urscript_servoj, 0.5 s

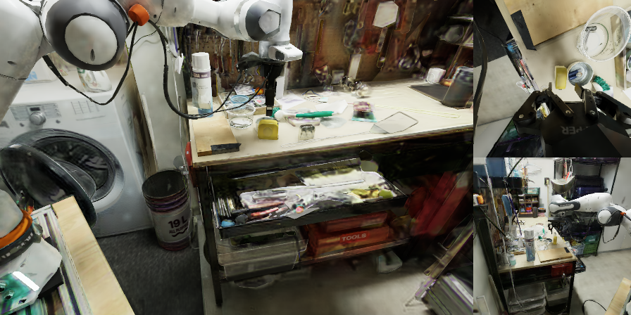R joints -14 43 12 -60 -8 103 47, 751 -94 105, -1 1 -100, 79 62 0, 61. Camera 164 -584 413, 55 62 -55, 74 -67 -2
servoj([-0.2521, 0.7571, 0.2092, -1.0402, -0.1366, 1.7974, 0.8259])
rq_move(80)

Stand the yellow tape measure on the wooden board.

servoj([-0.2563, 0.7776, 0.2046, -1.1336, -0.1387, 1.9110, 0.8298])
